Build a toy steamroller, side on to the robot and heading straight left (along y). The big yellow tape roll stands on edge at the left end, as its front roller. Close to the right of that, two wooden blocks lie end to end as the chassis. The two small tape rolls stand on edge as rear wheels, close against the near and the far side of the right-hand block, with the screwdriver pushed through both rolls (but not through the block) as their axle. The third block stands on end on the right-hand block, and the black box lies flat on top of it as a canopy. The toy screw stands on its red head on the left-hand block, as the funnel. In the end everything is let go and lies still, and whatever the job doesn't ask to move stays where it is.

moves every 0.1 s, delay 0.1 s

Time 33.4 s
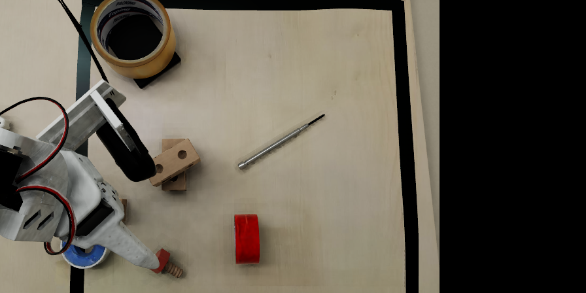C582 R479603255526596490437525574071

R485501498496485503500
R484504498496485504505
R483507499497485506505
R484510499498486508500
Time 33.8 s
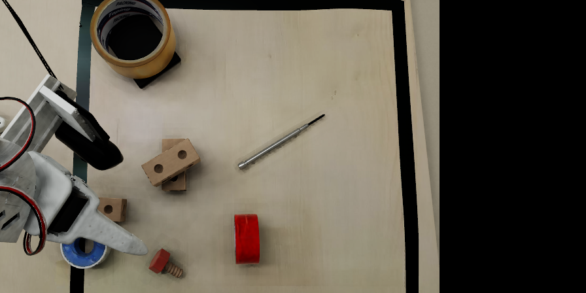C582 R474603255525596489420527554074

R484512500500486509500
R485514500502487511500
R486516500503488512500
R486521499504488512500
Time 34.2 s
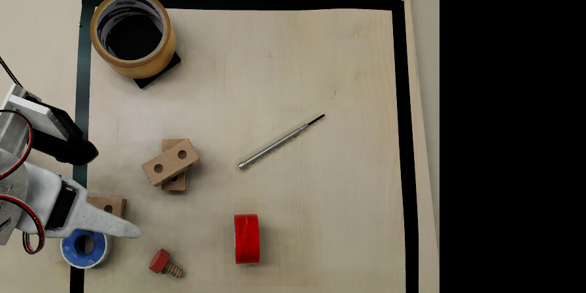C582 R469607255515599492408517534075

R487523498504489511500
R491515499503494507500
R494512499502496504500
R494513499501496503500
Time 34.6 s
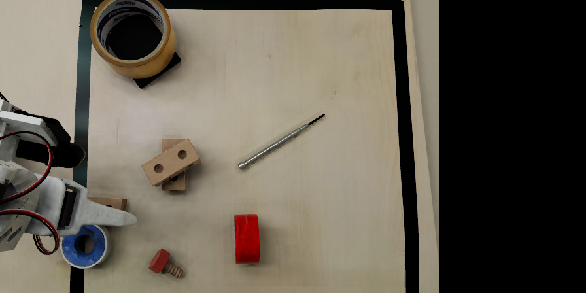C582 R465614255503600498402504521075

R493513499502497503500
R494510499501498502500
R495508499501498502500
R496508499501498502500
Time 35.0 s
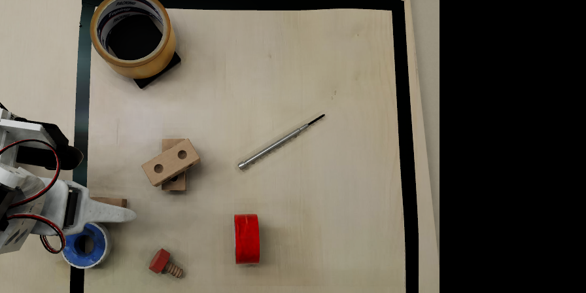C582 R463619256500600500401500515075

R496508499501499501500
R495508499501498502500
R496507499
R497504499
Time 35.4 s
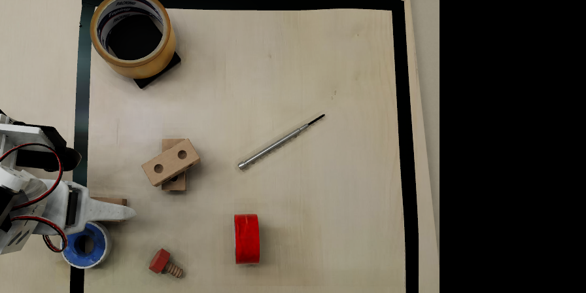C582 R462621255500600500401500511075

R497502499
R498501499
R498502500
R498501499
R498501499
hold
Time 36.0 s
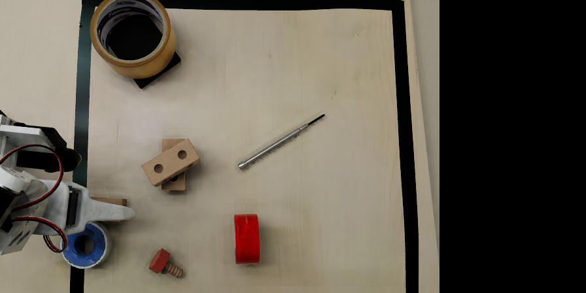C582 R462622255499600500401499511075

hold
hold
R497506500501499501500
R497511500501497501500
R498516501
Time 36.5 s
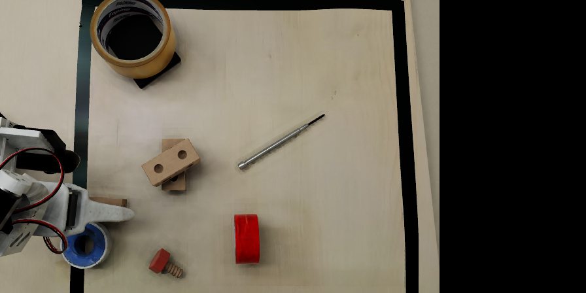C582 R462624255498600501401498510075

R498519501
R498517501
R499514500
R502509501500498501493
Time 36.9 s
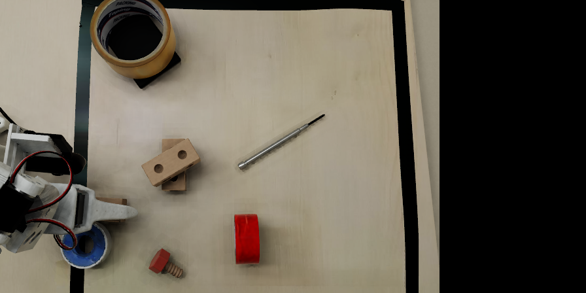C582 R461631255498600501400498509075

R506505502500496501493
R506502501500497500495
R503500501
R504498500499498498460
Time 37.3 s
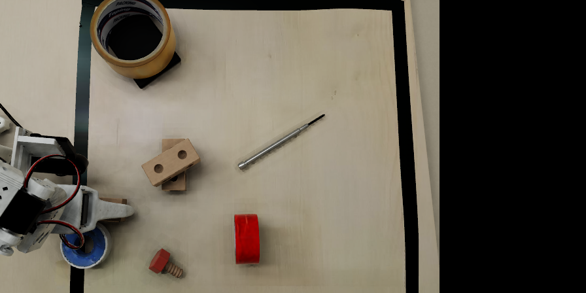C582 R460634256494600504401494509069

R504498500499498498460
R503499500499499499460
R502499501500499499460
R502499501500499499460
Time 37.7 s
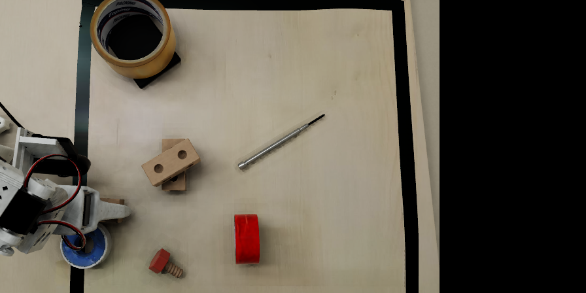C582 R462633255496600502400496508061

R503492499
R503485499499500499490
R503483498
R502484499
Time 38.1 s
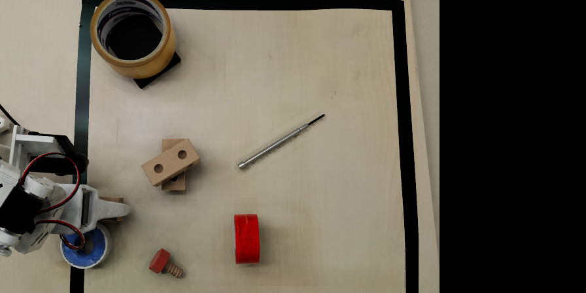C582 R462630256496600502400496507061

R502490499
R503496498
R502498499
R502498499
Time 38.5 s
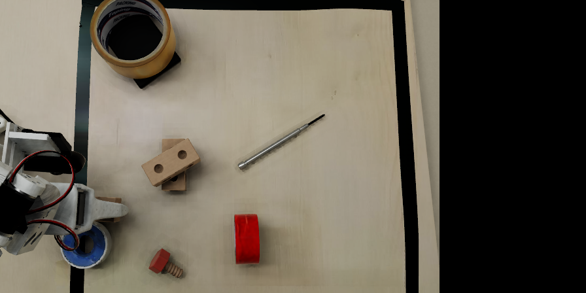C582 R462627255497600502400497507061

R501498499
R501498499
hold
hold
hold
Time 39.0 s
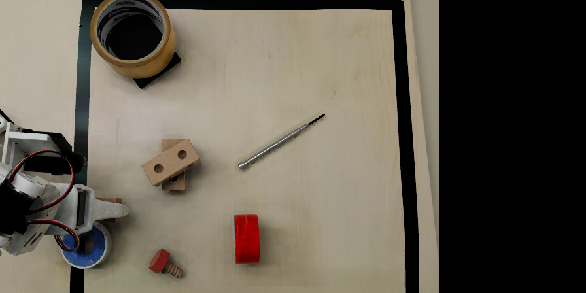C582 R462627255497600502400497507061

hold
R508491501500508500490
R515482502499516500490
R518482502499518500490
R517486502499517500490
R517489502499517499490
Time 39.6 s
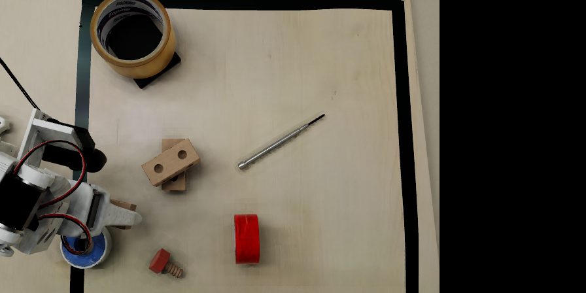C582 R468620256499600500404499528061

R517490502499517499490
R516493502500517500490
R516494502500517500490
R515496502500517499490
